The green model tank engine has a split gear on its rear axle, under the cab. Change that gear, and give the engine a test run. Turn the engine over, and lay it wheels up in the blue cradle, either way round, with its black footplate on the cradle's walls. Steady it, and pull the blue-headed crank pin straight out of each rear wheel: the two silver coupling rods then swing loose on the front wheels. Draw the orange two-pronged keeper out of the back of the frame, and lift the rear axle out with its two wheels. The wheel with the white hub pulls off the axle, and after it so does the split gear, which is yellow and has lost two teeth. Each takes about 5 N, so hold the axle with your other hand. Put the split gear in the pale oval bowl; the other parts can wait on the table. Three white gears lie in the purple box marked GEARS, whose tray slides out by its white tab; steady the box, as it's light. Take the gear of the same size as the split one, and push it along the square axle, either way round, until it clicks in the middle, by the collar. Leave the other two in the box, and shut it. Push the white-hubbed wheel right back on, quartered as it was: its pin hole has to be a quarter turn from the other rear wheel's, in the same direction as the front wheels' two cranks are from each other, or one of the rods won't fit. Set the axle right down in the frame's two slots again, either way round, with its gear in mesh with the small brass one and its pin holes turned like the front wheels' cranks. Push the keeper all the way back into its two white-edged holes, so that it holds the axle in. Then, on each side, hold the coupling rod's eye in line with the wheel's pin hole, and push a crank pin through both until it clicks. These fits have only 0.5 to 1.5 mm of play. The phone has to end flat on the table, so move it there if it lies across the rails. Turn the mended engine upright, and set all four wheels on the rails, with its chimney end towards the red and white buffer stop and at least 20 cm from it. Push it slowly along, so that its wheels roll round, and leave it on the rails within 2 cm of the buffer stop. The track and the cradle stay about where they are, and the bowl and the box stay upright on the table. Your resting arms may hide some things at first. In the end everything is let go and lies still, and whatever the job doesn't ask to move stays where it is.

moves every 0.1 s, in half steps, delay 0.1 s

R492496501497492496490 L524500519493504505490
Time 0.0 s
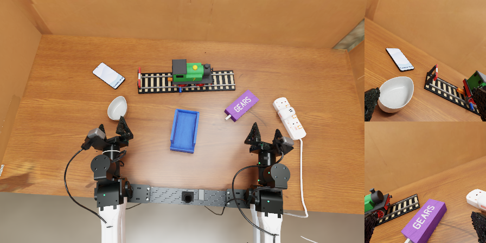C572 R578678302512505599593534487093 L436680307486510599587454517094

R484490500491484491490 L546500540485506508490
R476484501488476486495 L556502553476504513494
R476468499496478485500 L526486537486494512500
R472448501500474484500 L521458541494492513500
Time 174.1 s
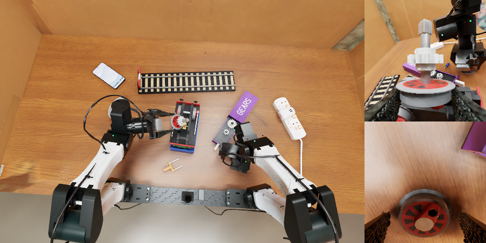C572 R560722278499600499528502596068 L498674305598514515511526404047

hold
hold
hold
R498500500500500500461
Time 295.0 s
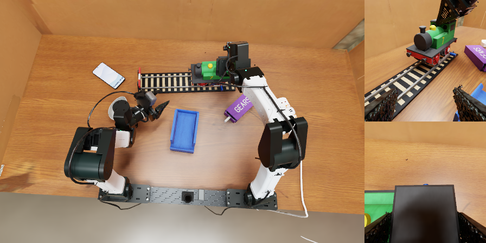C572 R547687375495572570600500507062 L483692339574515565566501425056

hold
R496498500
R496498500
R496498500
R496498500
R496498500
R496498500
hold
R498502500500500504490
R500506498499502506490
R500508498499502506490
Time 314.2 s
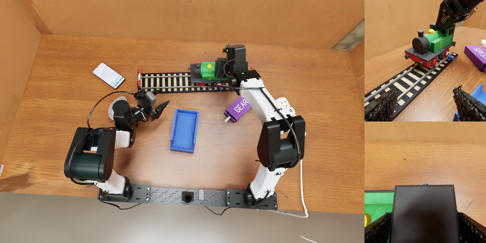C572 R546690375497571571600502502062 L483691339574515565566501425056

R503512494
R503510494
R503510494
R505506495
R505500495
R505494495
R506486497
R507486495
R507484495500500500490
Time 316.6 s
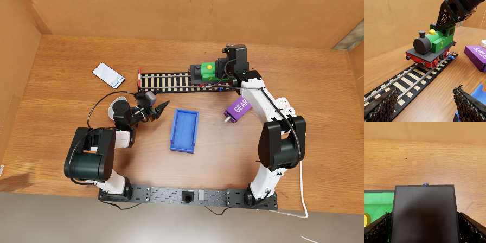C572 R546690375495571571600501506062 L483691339574515565566501425056

R507510495
R509510495
R507510495
R507510495
R507510495
R507510495
R507510495
R507510495
R509510495
R507510495
R507510495
R507510495
R509500495
R509492495
R506480499498502502490
R506468501
R506464503
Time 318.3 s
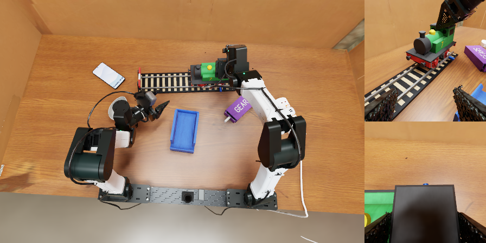C572 R547690374495572570600502505062 L483691339574515565566501425056

R502456504
R496458503
R496460503
R494462503
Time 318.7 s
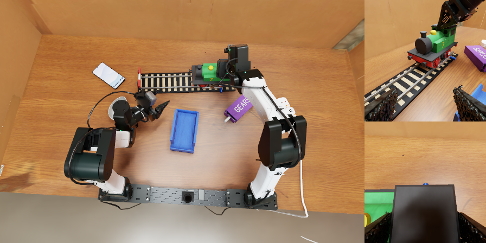C572 R548691374496573568600502504062 L483691339574515565566501425056

R494464501
R494464501
R494464501
R494464501
R494464501
R494464501
R496464502
R498466504
R500466504506500501490
R499468506506500501490
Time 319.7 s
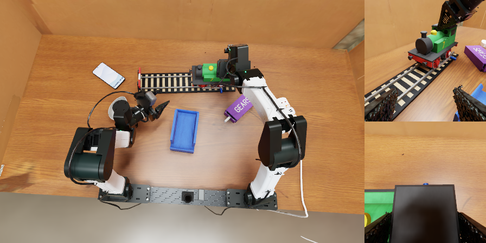C572 R548691374496574568600502504062 L483691339574515565566501425056

R499468506508500501490
R499470508508500501490
R497472506508500501490
R499472506508500501490
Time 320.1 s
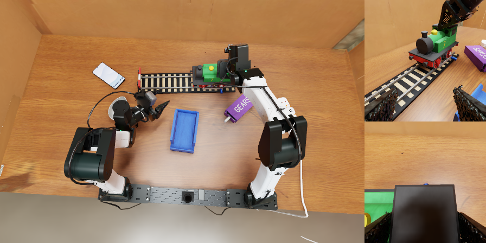C572 R548690374497574567600501504062 L483691339574515565566501425056

R497474506506500503490
R497476506506500503490
R497478506506500503490
R497478508508500503490
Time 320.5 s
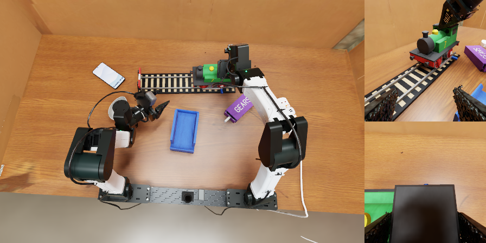C572 R549690373497574567600500504062 L483691339574515565566501425056

R497480508505502505490
R497484508505502505490
R499484510505504505490
R499484510508504503490
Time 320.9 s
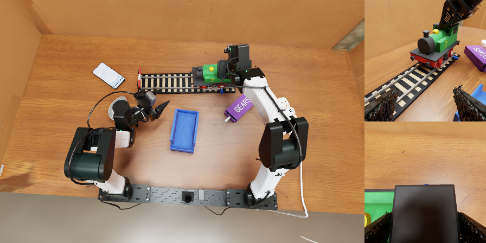C572 R548689373496575566600500506062 L483691339574515565566501425056

R499484510508504503490
R501486508506504503490
R502492504
R502498502
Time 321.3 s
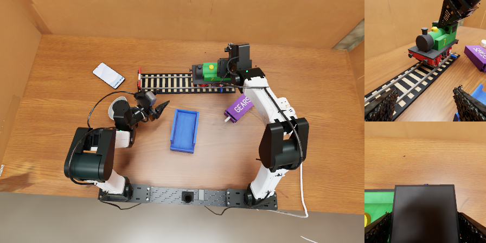C572 R548688374496573568600501505062 L483691339574515565566501425056

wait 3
R500500498
R497502496500502500490
R497502492498504500490
R497504488
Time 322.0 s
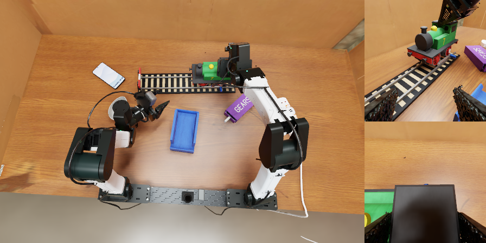C572 R548687374495573569600502504062 L483691339574515565566501425056

R501506488
R503510488
R505518489
R505522489494504497490
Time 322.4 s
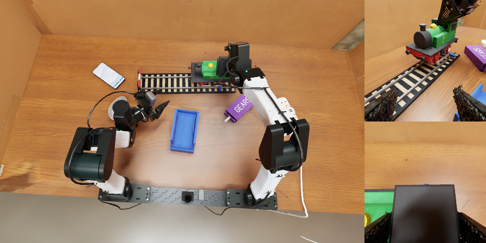C572 R547686374495572570600503503062 L483691339574515565566501425056

R503526488494504497490
R503528488494502497490
R503528488494502497490
R504528486494502497490
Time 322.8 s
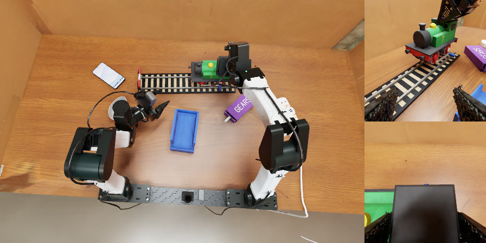C572 R547685374496571570600503503062 L483691339574515565566501425056

R506530487492502497490
R506530485492500497490
R506532485492500497490
R504530484492500497490
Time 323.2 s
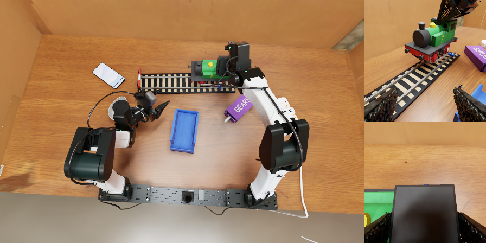C572 R547685374496571571600504502062 L483691339574515565566501425056

R503524488494500497490
R503512494
R500506498
hold
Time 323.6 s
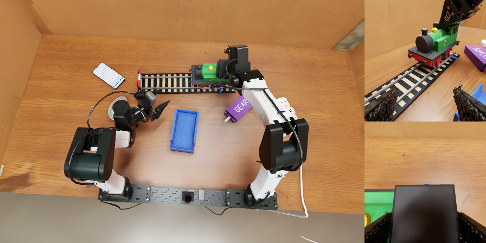C572 R548689372497573568600503502062 L483691339574515565566501425056

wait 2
R500502500
R500504500
R500506500
R500506500
R500508498
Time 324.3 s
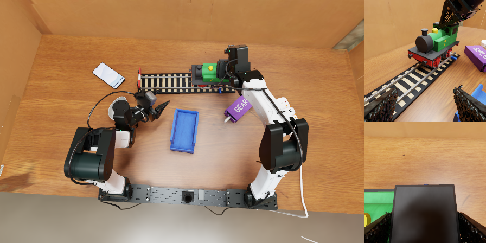C572 R548689372497573569600503502062 L483691339574515565566501425056

R500508498
R500508498
R500508500
R500508500
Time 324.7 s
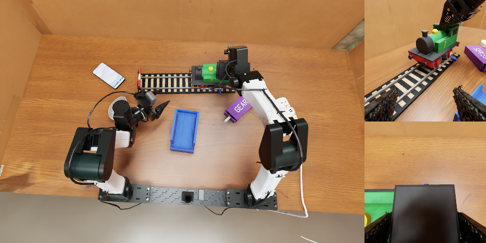C572 R548690372497573568600503502062 L483691339574515565566501425056

R500508500
R500510498
R500510498
R500510500
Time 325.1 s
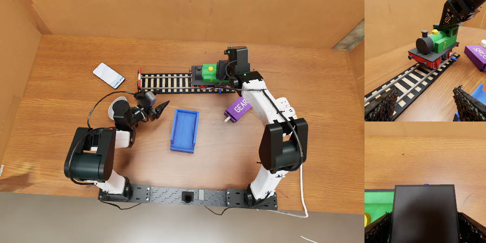C572 R548690372497573569600503502062 L483691339574515565566501425056

R500510500
R500510500
R500510498
R500510498
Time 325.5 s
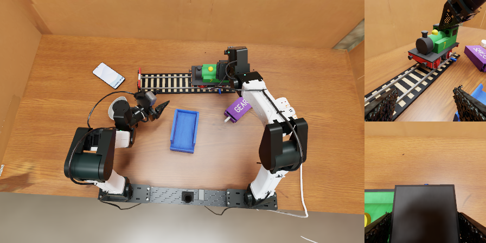C572 R548690372497572569600503502062 L483691339574515565566501425056

R500510498
R500510498
R500510498
R500508498
R500508498
R500508498
R500508498
R500506500
R500506500
R500506500
R500506500
R500506500
R500506500
R500506500
R500506500
R500506500
R500506500
R500506500498500500514 L479496487498488500500
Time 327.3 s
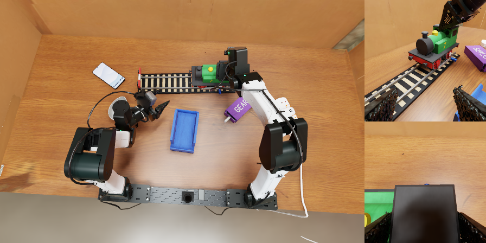C572 R548691372497572569600502502062 L483691339574515565566501425056

R500504500498500500512 L457492473496478500500
R500504500498500500509 L444488461496472500500
R500504500 L434486462496468502500
R488504501 L432490462494466501500
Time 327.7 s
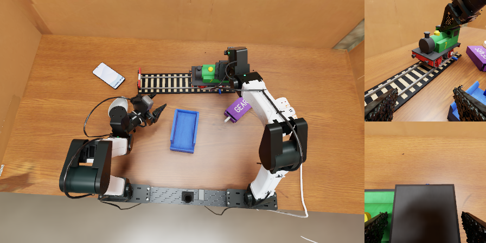C572 R548691372497572569600502502073 L480690334570516569570501429056

R478504499 L432488462496464502500
R470504500 L432488462496464502500
R470504500 L432490462496464503500
R468504502 L432488462498464504500
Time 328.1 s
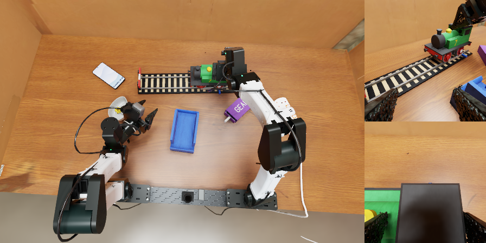C572 R544690372496572569600503503073 L470687326556519580582499443056

R469508502 L432488462498466504500
R469510504 L432490460498466504500
R471510503 L434490460499466506500
R471510503 L455496476502476504500
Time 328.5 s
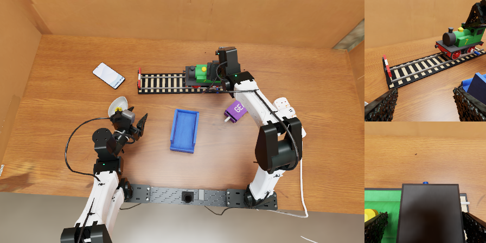C572 R539690371495572569600503504073 L460684319542523588590499457056

R471512503 L471500492502486504500
R471512503 L484514500496492502500
R471512503 L488516499496494502500
R471512503 L490514499496496502500
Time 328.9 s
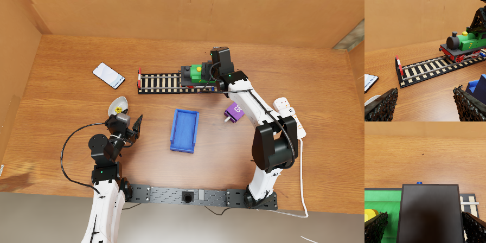C572 R533689371495572569600503504073 L456682317536520591593502463056

R471512503 L490514499
R471512503 L492512499
R471512503 L496510498
R473512503498506498500 L498508498
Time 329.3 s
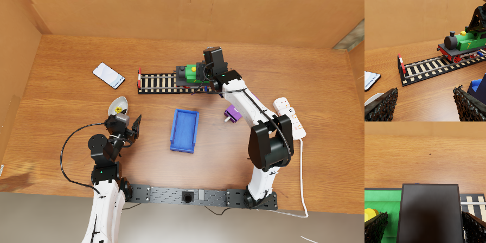C572 R528689371495572569600503504073 L455682317534521592594501465056

R473512503498506498500 L500504500
R473512503496506498500
R475514503496504498500
R475512503
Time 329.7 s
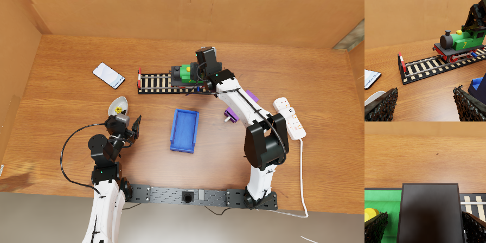C572 R523689371495572569600503504073 L455683317534522592594502465056

R473512503
R473514503498506498500
R473514503498506498500
R474514501498506496500
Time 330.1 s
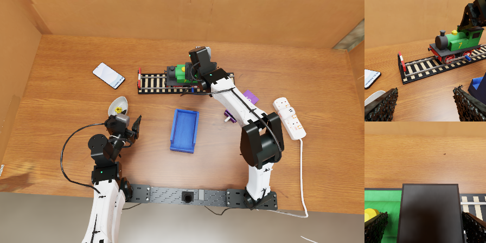C572 R517689371494572569600504504073 L455684317534522592594502465056

R475514503498504496500
R473514503498504496500
R473512503498504496500
R473514503498504498500
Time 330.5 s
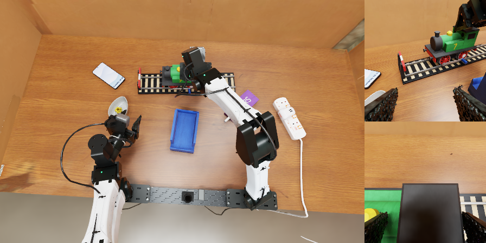C572 R512689371495572569600504504073 L455684317534522591594502465056

R471512503
R471514503496504498500
R472514501497504496500
R469514502
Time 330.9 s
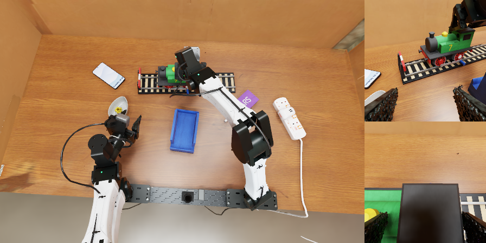C572 R507689371495572569600504504073 L455684317534522591594502465056

R469512502
R469514502
R472514501
R472514501
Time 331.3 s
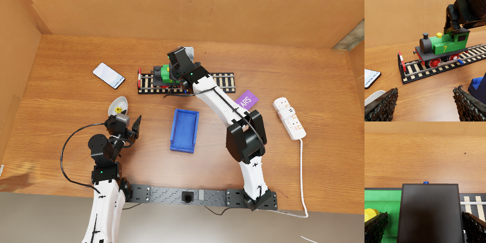C572 R502689371495573568600503504073 L455684317534522591594502465056

R472514501
R482514502
R484514502
R486516502
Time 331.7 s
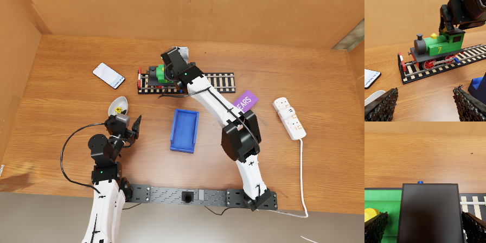C572 R496689370495573569600503504073 L455684317534522591594502465056

R484516502
R482516502
R484516502
R486516502
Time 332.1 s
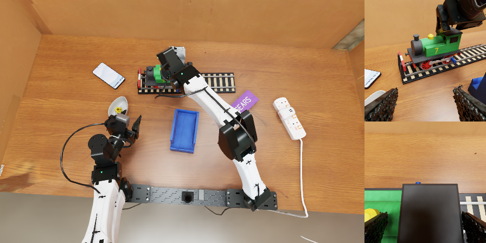C572 R493689370495573569600503504073 L455684317534522591594502465056

R490516503
R496516502
R500516502
R504516502
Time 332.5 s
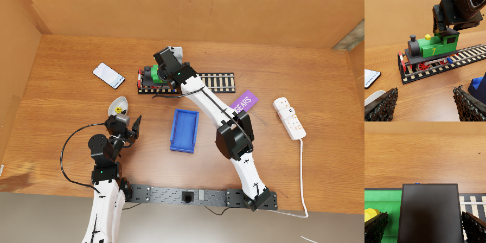C572 R491689370495573569600504504073 L455684317534522591594502465056

R504518502
R504518502
R504518502
R504516500
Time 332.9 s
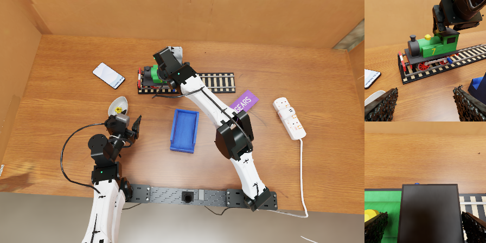C572 R491689371495573569600503503073 L455684317534522592594502465056

R502510500
hold
hold
hold
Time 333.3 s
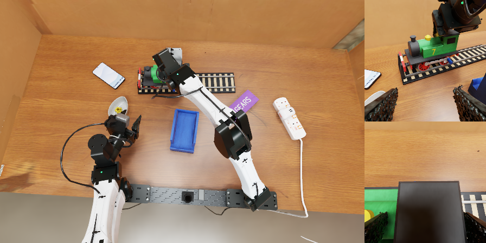C572 R491691371497573568600502502073 L455683317534522592594502465056

hold
hold
R500500500500500502510
R500500500500500502510
R500500500500500502505
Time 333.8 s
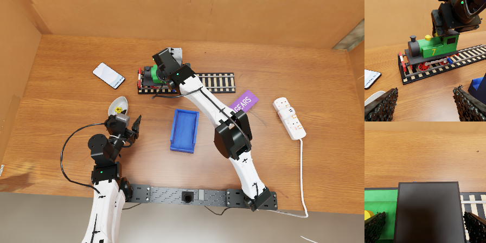C572 R491691371497573568600502502080 L455683317534522592594502465056

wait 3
R501486494
R501472488
R502458482
R498440482
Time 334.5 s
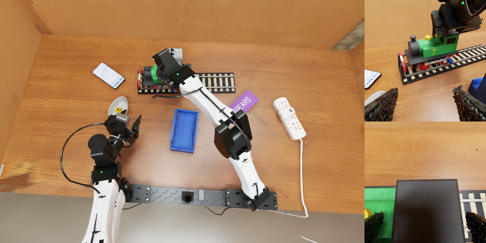C572 R492692370498574567600501502082 L455683317534522592594502465056

R497406471506500503500
R496376465509500505500
R497348461511500507500
R499330460515502510500
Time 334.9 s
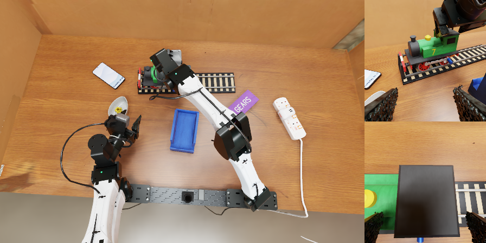C572 R492689365500577563600498502082 L455683317534522592594502465056

R501362476517502512500
R503404488515502510500
R509444495509502505500
R508460497506502503500
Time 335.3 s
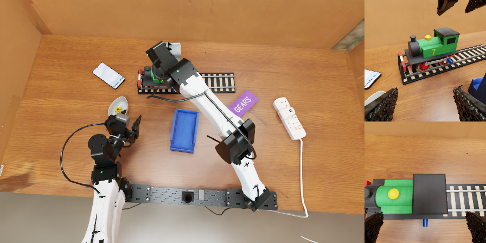C572 R491673361497575566600501503082 L455683317534522592594502465056

R508462497506502503500
R506460499508502503500
R506468499506502503500
R506468499506502503500
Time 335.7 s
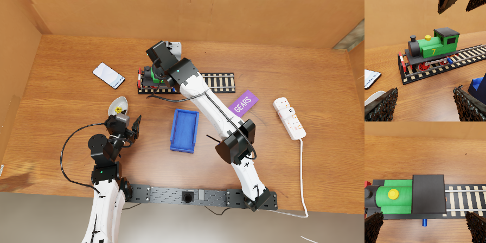C572 R491672361498575567600501502082 L455683317534522592594502465056

R504472498
R502482498
R502496498
R500506498
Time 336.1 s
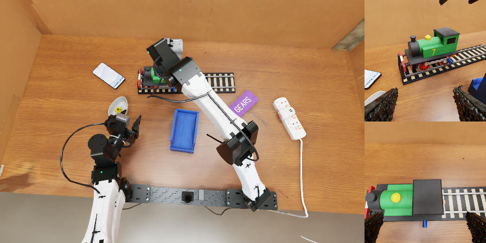C572 R492667361497573569600502502082 L455683317534522592594502465056

R498510498
R500510498
R500508500
R500510498
R498508500
R500508500
R500508500
R500508500
R528518499494506501460 L530502500496502502473
R557530499487512505460 L560500501489506505473
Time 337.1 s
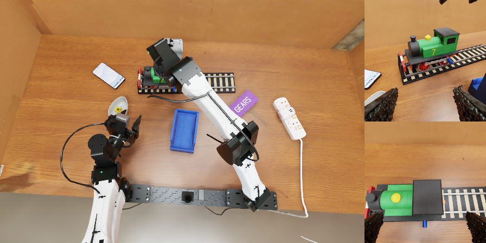C572 R492667360497573568600502501072 L456684317534523591594502465049

R573532499485516508478 L576498503487506507487
R568516508489516511500 L547490508493498505500
R568512508488516513500 L543494509491494507500
R566520500486516512500 L551498508489496509500
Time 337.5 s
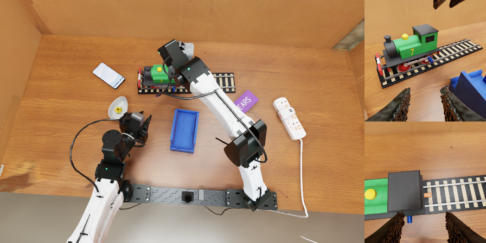C572 R502672360503578563600502493040 L469683316541530586590502456030

R577530497484518514500 L568494508489498509500
R558522501488514513500 L541494509493494507500
R558522503488514513500 L541496509491494507500
R561524499486516512500 L552500506489496509500
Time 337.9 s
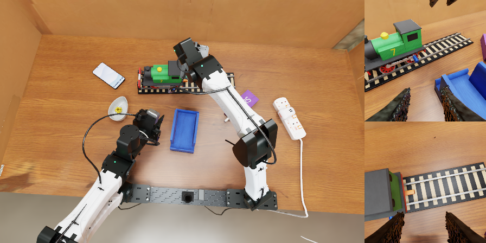C572 R514676360506582557599504484040 L481684316543538582588503452030

R575530499484518514500 L572492507489500507500
R559522499486516512500 L548494506493496505500
R559522497486514512500 L545496508491496505500
R561526493484514512500 L556498507489498507500
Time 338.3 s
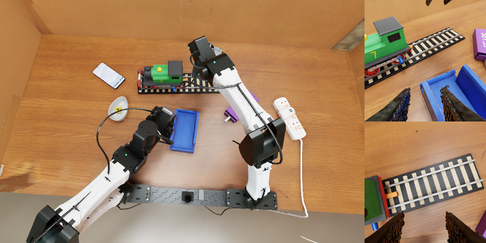C572 R525680360508586551596506474040 L492683317544545577586504449030

R577532493482518512500 L576496505487504508500
R561526495487514510500 L554496504491500505500
R559526493485514510500 L554496504491500505500
R561528491484514512500 L562500503489502507500
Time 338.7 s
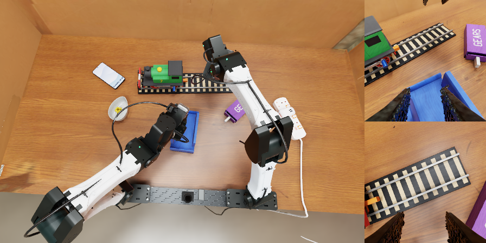C572 R536684360510589544593507465040 L503683317544553572584504446030

R575532493482518514500 L578502503487506508500
R559528495487514510500 L556500503491502505500
R557528495485514510500 L556502503491504505500
R560536491482512512500 L564506502489506507500
